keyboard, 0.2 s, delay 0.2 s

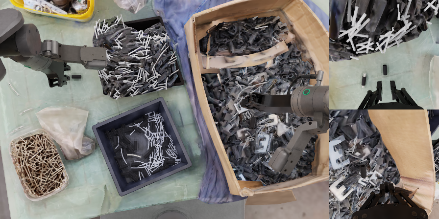R 179 959 158, -57 81 12, -79 -58 17, 8. L -229 1017 241, 16 99 0, 1 0 -100, 17. Camera 1059, 0 99 15, 100 0 0

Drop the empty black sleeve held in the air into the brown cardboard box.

R> d1 f2 s1 z14 L> x1
